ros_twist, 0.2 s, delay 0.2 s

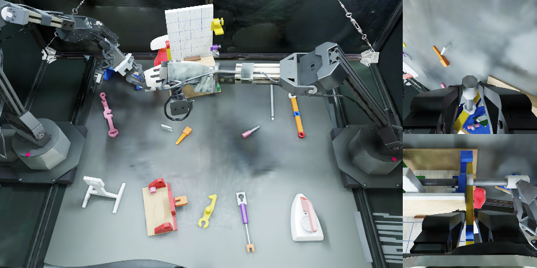R 222 111 140, 68 15 -72, -22 97 -1, 10. L 209 189 89, -34 -60 -73, 82 19 -54, 20. Camera -428 0 810, 54 2 -84, 2 -100 -1

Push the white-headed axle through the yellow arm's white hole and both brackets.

right_twist: {linear: {x: 0.000, y: 0.000, z: 0.000}, angular: {x: 0.00, y: 0.00, z: 0.00}}
right_gripper: {position: 0.000}
left_twist: {linear: {x: 0.002, y: -0.006, z: -0.003}, angular: {x: 0.02, y: 0.00, z: -0.03}}
left_gripper: {position: 0.000}
